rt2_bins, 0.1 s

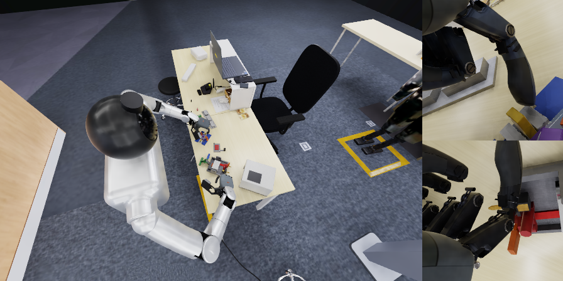R 322 -159 71, -31 13 -94, 40 92 0, 38, tips 22 90 51, 6 152 132, -22 87 78, -43 102 82, -63 120 75. L 386 292 27, 0 1 -100, -94 35 0, 55, tips 20 -58 58, 16 -152 141, -18 -101 59, -38 -117 63, -56 -130 67. Camera 177 -462 1081, 19 52 -83, 94 -34 0

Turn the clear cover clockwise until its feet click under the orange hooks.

0 128 128 128 128 128 128 156 128 128 128 128 128 128 128 128 128 128 128 128 128 128 128 128 128 128 128 128 128 98 128 128 128 128 128 128 128 128 128 128 128 128 128 128 128
